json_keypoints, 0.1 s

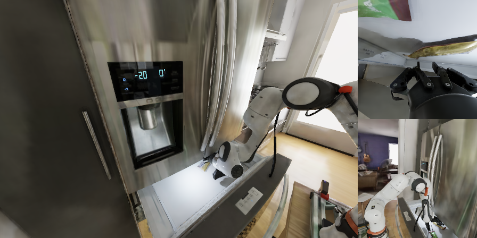R 658 -85 -128, 78 -42 -45, 41 90 -13, 42. Camera 265 549 514, 67 -61 -41, -68 -73 -3
{"arm": {"points": [564.2, -34.3, -73.7, 645.7, -113.1, -123.9, 671.1, -56.9, -132.1]}}

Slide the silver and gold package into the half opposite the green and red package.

{"arm": {"points": [573.5, -33.5, -91.3, 656.1, -110.0, -143.1, 680.5, -53.1, -150.7]}}
